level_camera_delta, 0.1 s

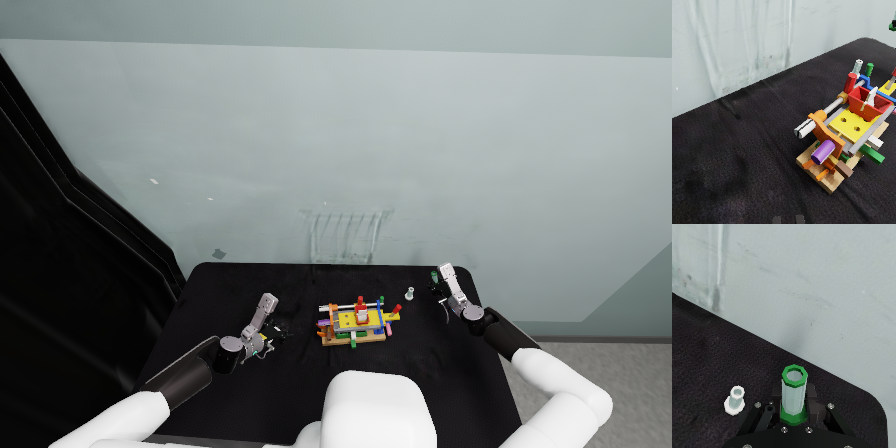R 397 1017 720, -20 40 89, 89 -30 34, 20. L -143 1020 519, 46 62 64, 81 0 -58, 13. Camera 1197, 2 71 70, 100 -3 0

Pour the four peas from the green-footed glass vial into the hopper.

R507537503501507510480 L500500500500500500501
